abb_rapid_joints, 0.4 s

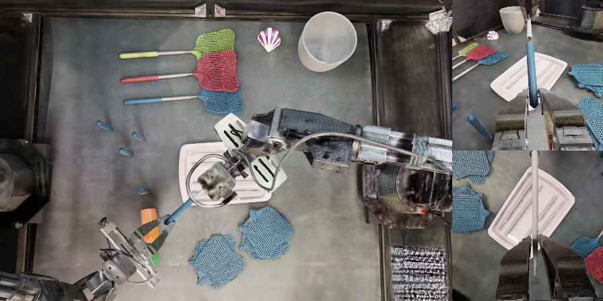R joints -12 5 10 14 65 -55, 40 -54 166, -18 22 -96, 77 64 0, 7. L joints -44 18 37 85 75 -143, -78 83 118, 63 -73 -26, -76 -65 0, 11. Camera 0 -9 854, 10 -4 -99, 1 -100 4
T_ROB_R: MoveAbsJ [-11.7,4.9,9.6,13.5,65.3,-55.3], vmax, fine, tool0;
T_ROB_R: g_MoveTo 7.1;
T_ROB_L: MoveAbsJ [-43.6,17.7,37.4,85.4,74.6,-143.3], vmax, fine, tool0;
T_ROB_L: g_MoveTo 11.1;

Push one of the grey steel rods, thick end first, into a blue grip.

T_ROB_R: g_MoveTo 0.0;
T_ROB_L: MoveAbsJ [-43.5,16.1,37.2,85.2,74.7,-142.1], vmax, fine, tool0;
T_ROB_L: g_MoveTo 0.0;
